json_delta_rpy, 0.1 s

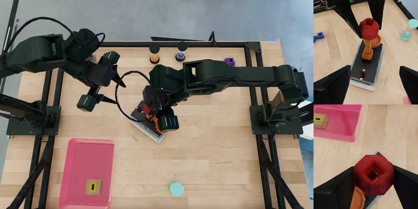R -16 14 256, -9 60 -79, 99 17 1, 38. L 15 113 300, -27 -66 -70, -93 37 0, 55. Camera -226 -8 932, 31 0 -95, 0 -100 -1

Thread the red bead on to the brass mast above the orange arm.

{"right": {"position": {"x": 0.4, "y": 0.5, "z": -5.1}, "grip": 0.00}}
